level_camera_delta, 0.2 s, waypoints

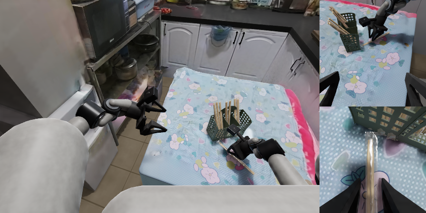R 347 690 385, -27 89 38, 82 0 57, 28. L 14 443 368, 89 45 1, 0 0 -100, 89. Base. Camera 725, 0 71 70, 100 0 0

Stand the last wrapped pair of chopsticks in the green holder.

R501508501500500500501 L500500501500500500500 B500500500
